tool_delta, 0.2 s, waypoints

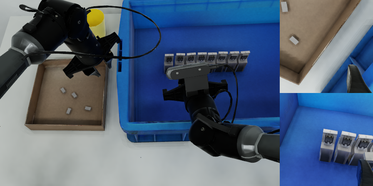R 89 579 341, -2 46 89, 99 -12 9, 15. L -132 561 357, 11 98 14, 81 -17 56, 27. Camera 715, -6 89 45, 100 6 0

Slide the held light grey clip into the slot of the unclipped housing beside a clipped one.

R486547518499493510497 L509462512504501487501
